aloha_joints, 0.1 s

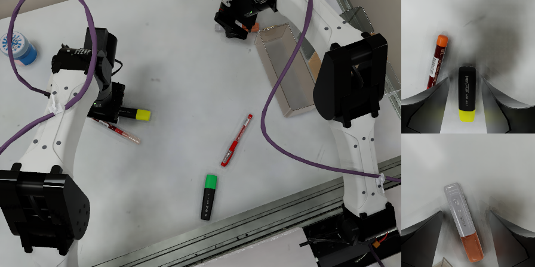R joints 1 148 131 -45 -27 -49, 585 -241 20, 40 45 -80, 81 -57 9, 63. L joints -25 144 127 -72 -15 -84, 451 122 16, 12 23 -96, 88 -48 -1, 42. Camera 142 4 753, 24 -9 -97, -34 -94 0
[-0.433, 2.507, 2.221, -1.263, -0.258, -1.472, 0.51, 0.021, 2.590, 2.289, -0.789, -0.463, -0.847, 0.77]

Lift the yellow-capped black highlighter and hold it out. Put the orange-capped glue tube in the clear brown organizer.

[-0.449, 2.542, 2.216, -1.241, -0.253, -1.488, 0.00, 0.028, 2.630, 2.284, -0.785, -0.426, -0.848, 0.27]
